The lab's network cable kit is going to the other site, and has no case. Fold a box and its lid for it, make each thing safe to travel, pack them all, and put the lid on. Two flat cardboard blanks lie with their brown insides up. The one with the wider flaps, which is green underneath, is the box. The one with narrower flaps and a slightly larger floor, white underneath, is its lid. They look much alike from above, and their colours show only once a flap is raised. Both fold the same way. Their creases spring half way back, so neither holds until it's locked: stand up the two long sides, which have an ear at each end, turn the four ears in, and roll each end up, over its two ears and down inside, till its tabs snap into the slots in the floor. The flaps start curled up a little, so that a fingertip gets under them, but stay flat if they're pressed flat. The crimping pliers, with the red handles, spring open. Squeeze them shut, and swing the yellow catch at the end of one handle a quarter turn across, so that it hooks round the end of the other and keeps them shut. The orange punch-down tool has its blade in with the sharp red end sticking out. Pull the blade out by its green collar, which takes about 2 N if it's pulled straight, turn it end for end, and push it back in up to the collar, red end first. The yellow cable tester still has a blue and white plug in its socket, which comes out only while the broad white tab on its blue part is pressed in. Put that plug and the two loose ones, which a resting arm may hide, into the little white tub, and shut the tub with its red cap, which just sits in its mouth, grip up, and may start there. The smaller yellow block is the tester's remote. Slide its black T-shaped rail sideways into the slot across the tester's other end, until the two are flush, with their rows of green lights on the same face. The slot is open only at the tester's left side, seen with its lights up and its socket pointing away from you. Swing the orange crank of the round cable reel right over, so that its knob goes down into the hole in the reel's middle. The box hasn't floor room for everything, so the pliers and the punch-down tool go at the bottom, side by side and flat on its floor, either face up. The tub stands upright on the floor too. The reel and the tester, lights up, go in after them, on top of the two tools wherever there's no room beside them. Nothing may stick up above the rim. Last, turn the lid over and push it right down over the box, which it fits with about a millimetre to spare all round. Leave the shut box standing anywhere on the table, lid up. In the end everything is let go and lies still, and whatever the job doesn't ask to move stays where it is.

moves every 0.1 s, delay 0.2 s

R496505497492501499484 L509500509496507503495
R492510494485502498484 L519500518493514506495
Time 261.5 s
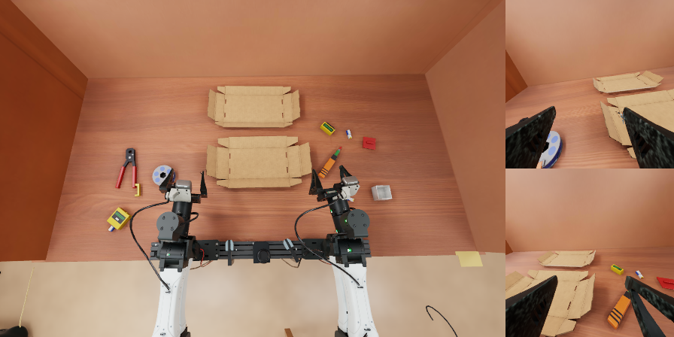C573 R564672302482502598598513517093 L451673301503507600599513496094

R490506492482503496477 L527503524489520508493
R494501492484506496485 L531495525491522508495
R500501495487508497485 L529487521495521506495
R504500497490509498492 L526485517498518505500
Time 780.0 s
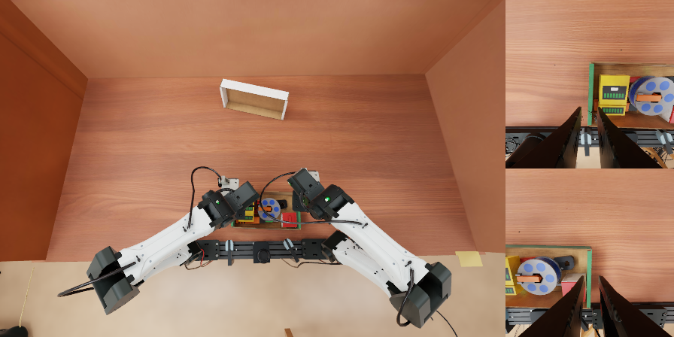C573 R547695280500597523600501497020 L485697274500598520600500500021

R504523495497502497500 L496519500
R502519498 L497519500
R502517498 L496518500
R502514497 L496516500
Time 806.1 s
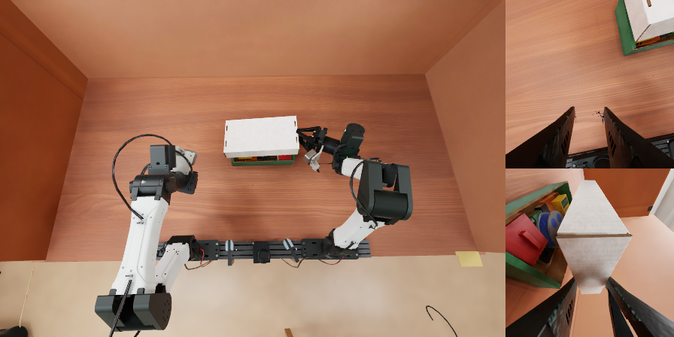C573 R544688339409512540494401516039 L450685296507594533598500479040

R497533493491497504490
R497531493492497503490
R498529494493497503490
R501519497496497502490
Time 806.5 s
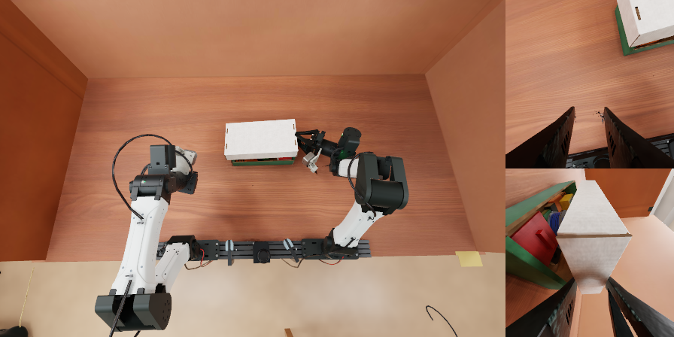C573 R544694339409511540495401516039 L450685296507594533598500479040

R505510499498497501490
R508501502501497501490
R509496505503497500490
R506496504503497500490
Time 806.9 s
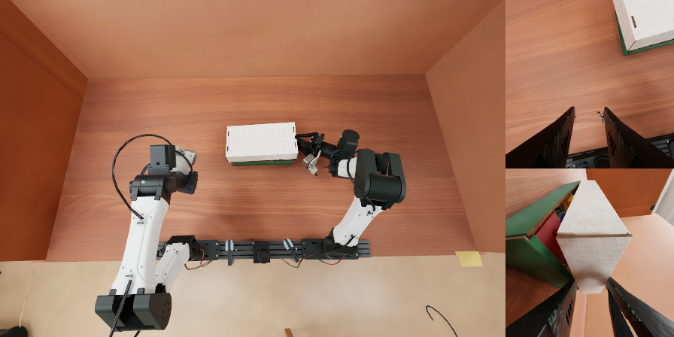C573 R545698339409512540495402518039 L450685296507594533598500479040

R504496503503497500490
R503505498500498503490
R502514494497499505490
R501522492492499506490
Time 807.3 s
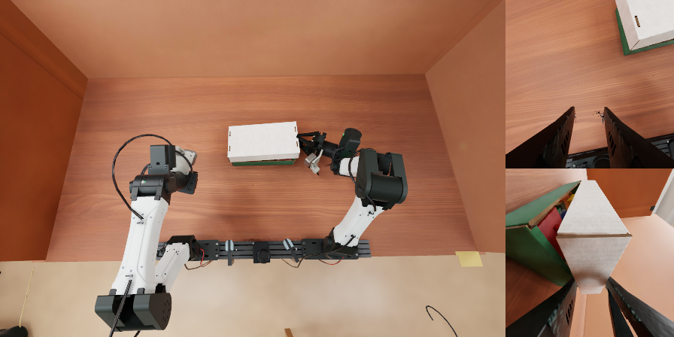C573 R546697340408511539495401516039 L450685296507594533598500479040

R501530489486499507490
R501525492489498507490
R500523493491498507490
R500516490492498505490
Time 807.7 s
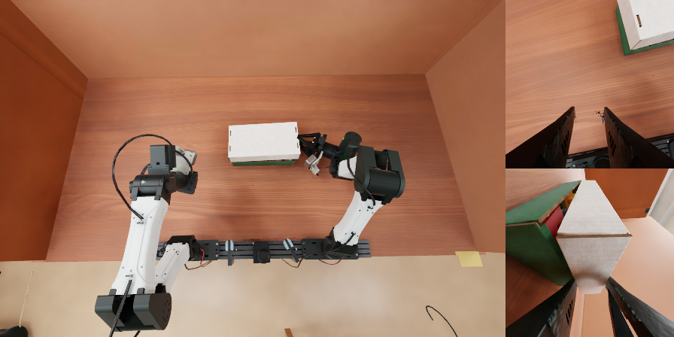C573 R547699339408507539498401513039 L450685296507594533598500479040

R500509488493498503490
R499504487496498502490
R499501487498498501490
R499501488498498502490
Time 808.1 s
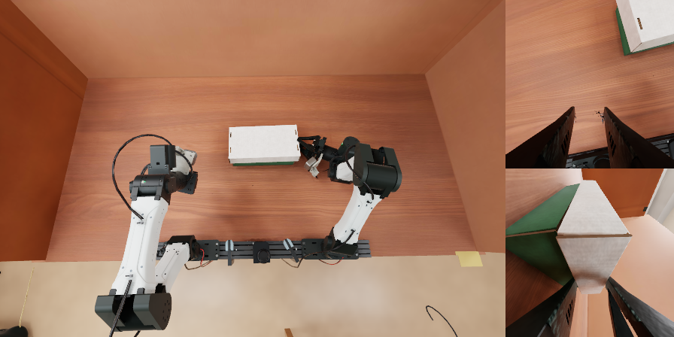C573 R547702338408505539501401516039 L450685296507594533598500479040

R498501491498497502490
R497510492497497501490
R496518492497497500490
R496519492497497500490
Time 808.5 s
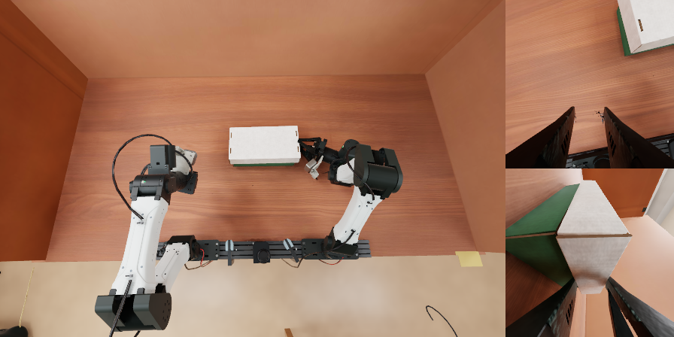C573 R547701336409505541501401514039 L450685296507594533598500479040

R495522493499497499490
R494523493500497499490
R495512498501498499490
R497501503502499499490
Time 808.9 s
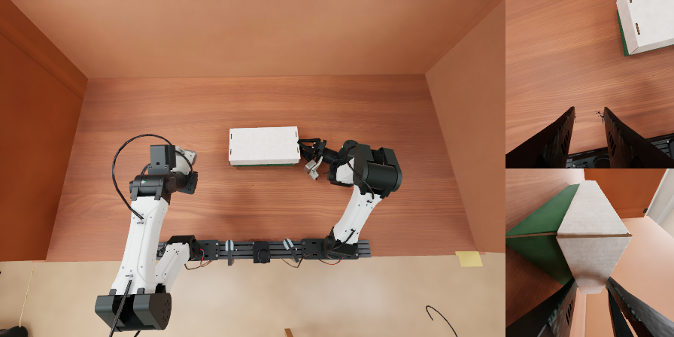C573 R547703336409505541499401511039 L450685296507594533598500479040

R498499503
R498499503
R497499503
R497499503
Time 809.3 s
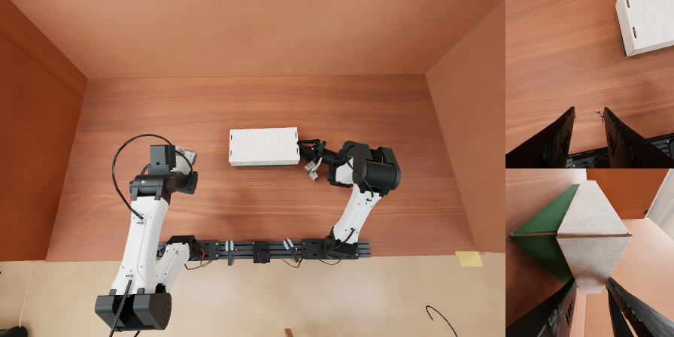C573 R547704336409505541499401510039 L450685296507594533598500479040

R497499503
R497499503
R497499503
R497499503
R498499503
R499499503
R499499502
R499499502
R499499502
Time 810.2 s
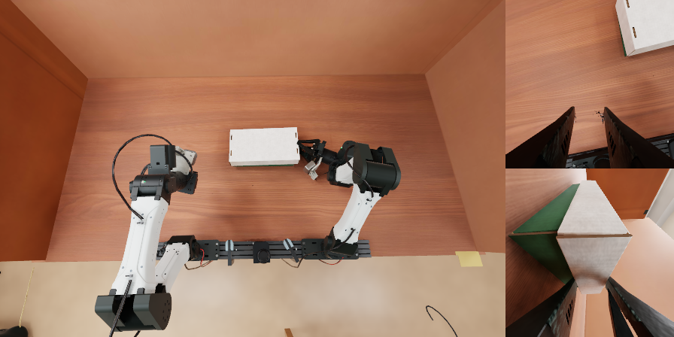C573 R547704336409505541499401510039 L450685296507594533598500479040

R499499502
R499499502
R499499502
R499499502
R499499501
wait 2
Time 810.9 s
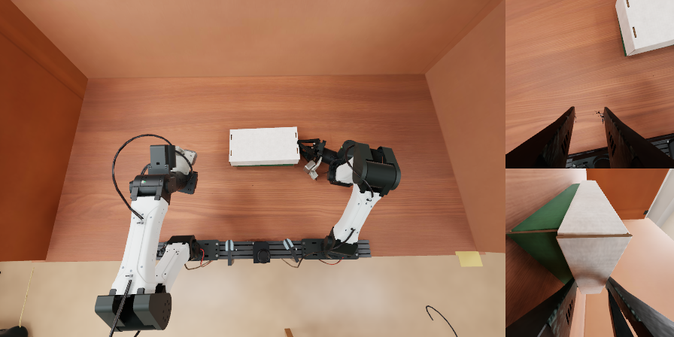C573 R547704336409505540499401510039 L450685296507594533598500479040

hold
hold
R499500501500500500514
R499500501500500500508
R499500501500500500507
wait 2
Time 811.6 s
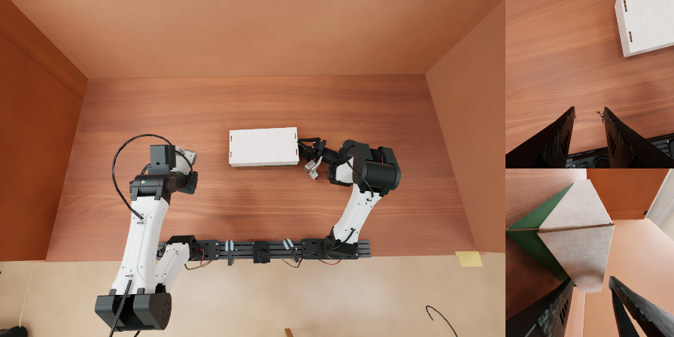C573 R547704337409505540499400509048 L450685296507594533598500479040

R499501499
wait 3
R509501491499499501500
R519502483499498501500
R521496480499497501500 L510498508501502500500
R522488481 L520496516502504500500
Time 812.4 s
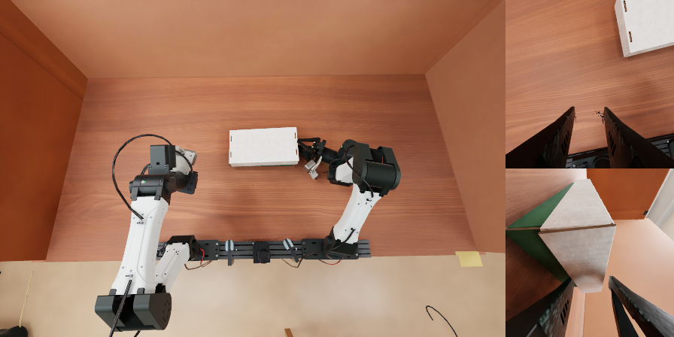C573 R548704336409506540499401511048 L450685296507594533598500479040

R517481483503497500500 L528493524504504499494
R516480484504497500500 L530488528506503499494
R517474484504499500500 L533488530506503499491
R517467484504501501500 L535492529504503499493
